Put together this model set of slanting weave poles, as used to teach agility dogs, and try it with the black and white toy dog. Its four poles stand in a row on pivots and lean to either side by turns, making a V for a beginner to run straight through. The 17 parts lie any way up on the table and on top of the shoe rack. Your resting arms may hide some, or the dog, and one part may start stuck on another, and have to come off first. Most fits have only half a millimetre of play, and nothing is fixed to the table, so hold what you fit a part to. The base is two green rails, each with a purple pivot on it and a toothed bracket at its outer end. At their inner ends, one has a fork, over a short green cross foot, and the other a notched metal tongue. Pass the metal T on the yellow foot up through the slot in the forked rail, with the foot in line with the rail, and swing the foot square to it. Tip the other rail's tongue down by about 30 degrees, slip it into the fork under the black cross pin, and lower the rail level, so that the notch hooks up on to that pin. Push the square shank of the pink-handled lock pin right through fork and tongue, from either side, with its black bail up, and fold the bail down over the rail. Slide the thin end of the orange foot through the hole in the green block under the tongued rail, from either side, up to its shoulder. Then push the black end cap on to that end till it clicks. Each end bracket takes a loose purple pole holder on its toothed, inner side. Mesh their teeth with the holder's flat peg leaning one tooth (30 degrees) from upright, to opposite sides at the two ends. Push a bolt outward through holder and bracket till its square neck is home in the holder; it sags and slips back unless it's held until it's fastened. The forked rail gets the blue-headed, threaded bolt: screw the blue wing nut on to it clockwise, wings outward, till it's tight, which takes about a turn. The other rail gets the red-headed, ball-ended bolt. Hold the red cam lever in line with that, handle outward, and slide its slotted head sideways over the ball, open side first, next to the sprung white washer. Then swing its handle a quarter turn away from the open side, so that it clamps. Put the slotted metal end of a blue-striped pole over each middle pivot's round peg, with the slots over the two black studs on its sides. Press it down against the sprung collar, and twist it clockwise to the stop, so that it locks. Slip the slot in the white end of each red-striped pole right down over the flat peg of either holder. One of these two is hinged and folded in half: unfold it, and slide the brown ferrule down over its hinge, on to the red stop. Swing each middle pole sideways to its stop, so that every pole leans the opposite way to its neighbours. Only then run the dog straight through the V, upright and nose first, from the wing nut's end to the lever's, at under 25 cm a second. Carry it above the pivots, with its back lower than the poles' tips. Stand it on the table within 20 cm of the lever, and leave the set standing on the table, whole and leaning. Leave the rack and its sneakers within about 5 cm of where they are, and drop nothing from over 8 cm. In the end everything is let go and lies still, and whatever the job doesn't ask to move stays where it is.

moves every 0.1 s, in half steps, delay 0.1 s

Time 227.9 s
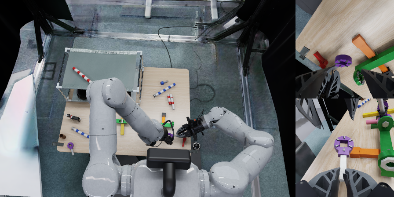C568 R539815318417547471481526595010e611727286 L526804316537592515435514575054e461677324

L512532503
L509526504
L508520501
L506516501
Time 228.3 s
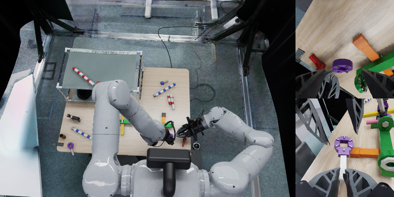C568 R539815318417547471481526595010e611727286 L528809317537592515435513575054e464682325

L506514501
L504512500
L503510499
L505510498
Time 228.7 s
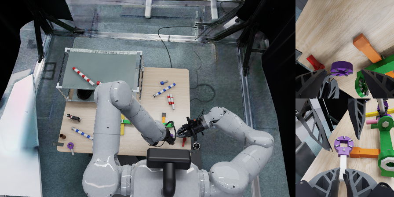C568 R539815318417547471481526595010e611727286 L528811317537592515435514575054e466684325

L504512500
L504510500
L503506499
hold
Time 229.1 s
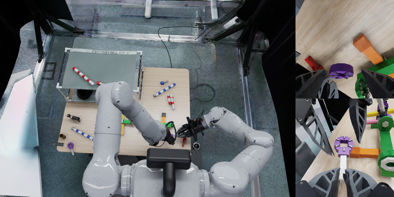C568 R539815318417547471481526595010e611727286 L529813318537592515435513575054e466685325

hold
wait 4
L500500500502500501467
L500500500502500501467
L499500497500500500480
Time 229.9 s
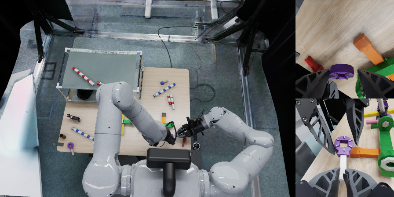C568 R539815318416547471482525595010e611727286 L529813317537592515436513575034e467685325

L498500499499500502488
L498500499499500502488
L498500499500500500488
hold
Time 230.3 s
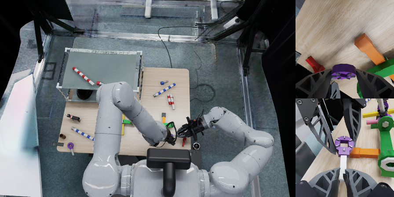C568 R539815318417547471481526595010e611727286 L530813317537592515436513575034e467686325

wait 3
R500500500500500500514
R500500500500500500514
R500500500500500500512
hold
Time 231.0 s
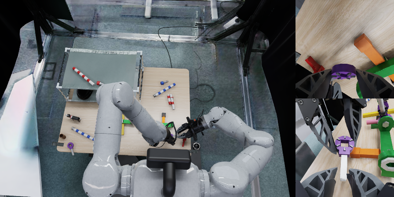C568 R539815318417547471481526595022e611727286 L529813317537592515436513575034e467686325

hold
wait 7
R519488506
R536480513
R540478519
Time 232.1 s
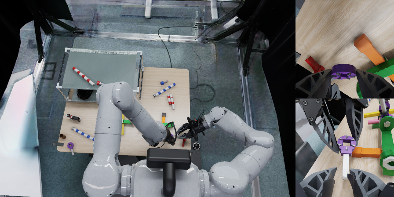C568 R542814318417547470480526594023e612726285 L529813317537592515436513575034e467686325

R531480520
R524482515
R520486513
R517488512
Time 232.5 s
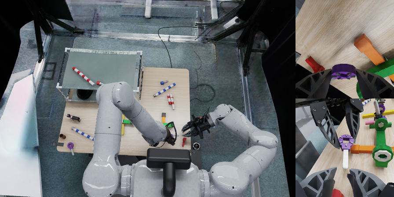C568 R547811320417547470481526595023e613724285 L529813317537592515436513575034e467686325

R515490511
R515490511
R513490510
R512490512
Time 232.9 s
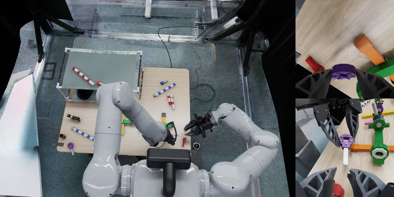C568 R550810321417547470481526595023e614723285 L529813317537592515436513575034e467686325

R509492510
R506494507
R502496505
R500496504
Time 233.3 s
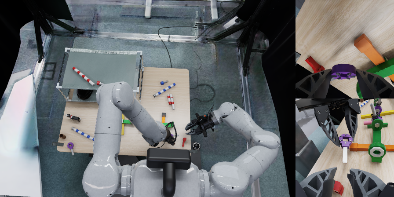C568 R552809321417547470481526595023e614723285 L529813317537592515436513575034e467686325

R498496504
R500496504
R499496506
R499496506
R500496504
R498496504
R498496504
R498496504
R500498504
R498498504
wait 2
R490502533502514496500
R482506562503528493500
R485504548502522495500
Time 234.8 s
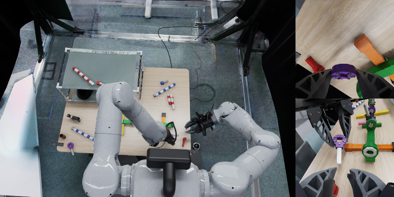C568 R550809328415549480492525596023e614723285 L529813317537592515436513575034e467686325

R484504546502520495505
R480506561501528492505
R484502546502520495500
R483502545502520495508
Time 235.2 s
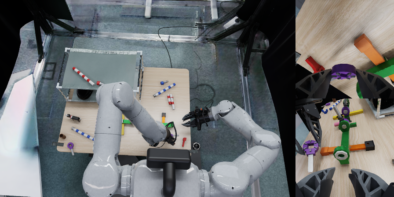C568 R547810338416553494508524597027e614722285 L529813317537592515436513575034e467686325

R480508561503530493508
R483502545502520496505
R482504542502520496509
R479508558501528492508e493516497
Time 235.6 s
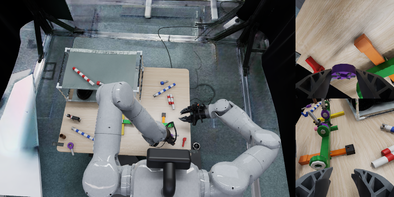C568 R544812349419558510527521594038e614723285 L529813317537592515436513575034e467686325

R480504541501520494505e493516495
R477504542502520496509
R480510557503528493508
R478504541502520496505
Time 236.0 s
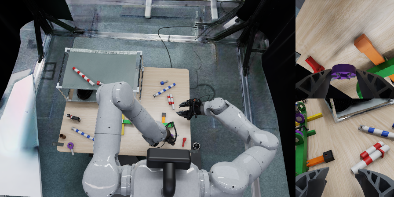C568 R541813361426562526545517588049e612725285 L529813317537592515436513575034e467686325

R478506541502520496508
R481510559501528492508
R478506541500520496505
R475504542502520496509
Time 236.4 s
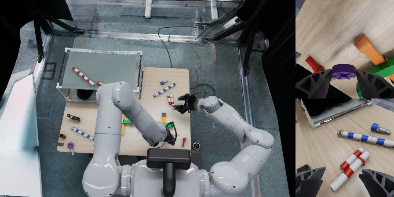C568 R537814370433564538559514580057e609728288 L529813317537592515436513575034e467686325

R481510557503530493508
R477506542502520496505
R480508541500520496509
R485512559501530492508
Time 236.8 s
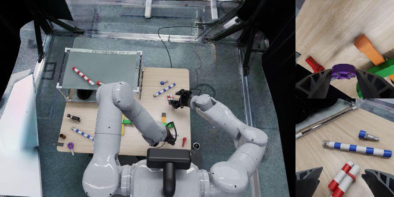C568 R535815381445566550573509568068e604731290 L529813317537592515436513575034e467686325

R477506542502520496505e464528508
R477508538502518496500e459528508
R487512545501524494500
R479508543500522496500
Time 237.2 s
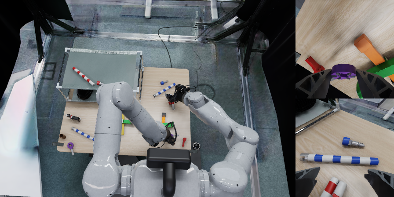C568 R532816391457567560583504555073e597735293 L529813317537592515436513575034e467686325

R487504525501512498500
R491504520501510498500
R495506522499512497500
R489506521499510497500
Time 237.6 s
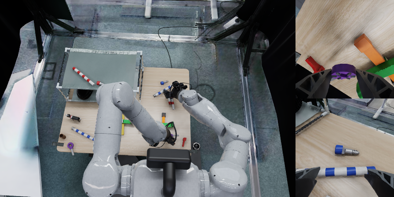C568 R530817396464568564588503547073e590737296 L529813317537592515436513575034e467686325

R492504518501508498500
R495502517501508498500
R495502515501508498500
R494500515501506498500
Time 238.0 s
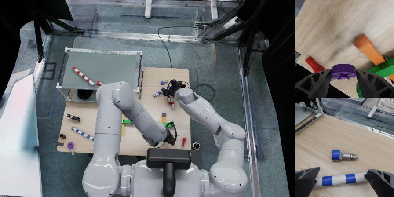C568 R529818400469568566591501542073e586738297 L529813317537592515436513575034e467686325

R494502513500506500500
R497502512500506500500
R497502507
R498500504
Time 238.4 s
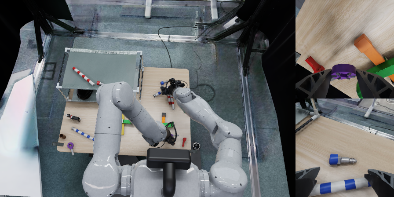C568 R528818402471568567592500539073e583738298 L529813317537592515436513575034e467686325

hold
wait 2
R494512515
R489522526
R487524525
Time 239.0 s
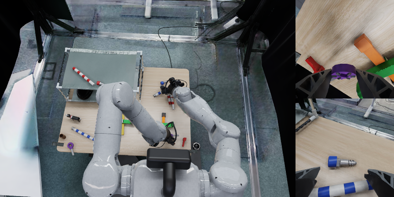C568 R527820405471568567592501539073e579738300 L529813317537592515436513575034e467686325

R491522520
R494518515
R494514513
R496510509
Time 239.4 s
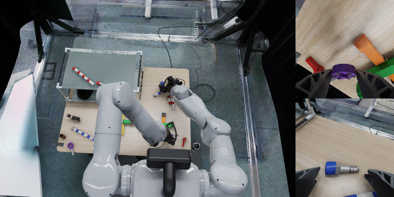C568 R525823408471568567592501538073e570738303 L529813317537592515436513575034e467686325

R496510509
R494512508
R494512508
R494510508
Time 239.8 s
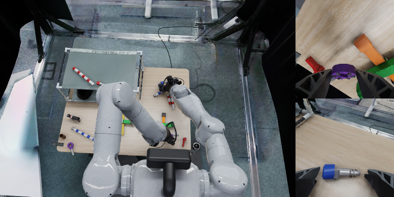C568 R525825410471568567592501538073e564737304 L529813317537592515436513575034e467686325

R498506505
hold
hold
hold
